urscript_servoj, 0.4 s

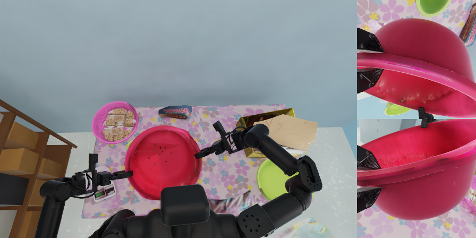R joints -77 -66 76 -109 -111 63 19, 344 -94 332, -14 78 -61, 56 -44 -70, 28. L joints 58 57 69 -128 110 74 -16, 249 278 339, 28 -75 -60, -27 -66 70, 26. Camera 65 -3 1370, 44 1 -90, -1 -100 -2
servoj([-1.3433, -1.1539, 1.3198, -1.8938, -1.9289, 1.0976, 0.3284]) # right
rq_move(187) # right
servoj([1.0085, 0.9940, 1.1988, -2.2260, 1.9169, 1.2892, -0.2800]) # left
rq_move(190) # left

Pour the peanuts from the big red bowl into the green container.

servoj([-1.3527, -1.1430, 1.2905, -1.9291, -1.9066, 1.0332, 0.3210]) # right
rq_move(255) # right
servoj([1.0464, 0.9637, 1.2919, -2.2602, 1.8204, 1.2551, -0.3793]) # left
rq_move(255) # left
